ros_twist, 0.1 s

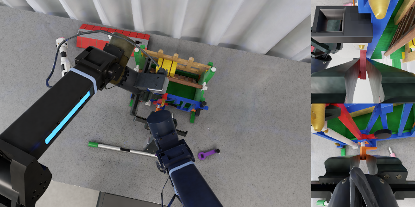R 418 -6 84, 53 26 -81, -10 -93 -36, 13. L 463 -9 175, -7 -77 -63, 100 -9 0, 10. Camera 311 -16 768, 21 3 -98, 18 -98 1

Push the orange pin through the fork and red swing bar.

right_twist: {linear: {x: 0.020, y: -0.003, z: -0.002}, angular: {x: 0.00, y: 0.00, z: 0.00}}
right_gripper: {position: 0.000}
left_twist: {linear: {x: 0.000, y: 0.000, z: 0.000}, angular: {x: 0.00, y: 0.00, z: 0.00}}
left_gripper: {position: 0.000}
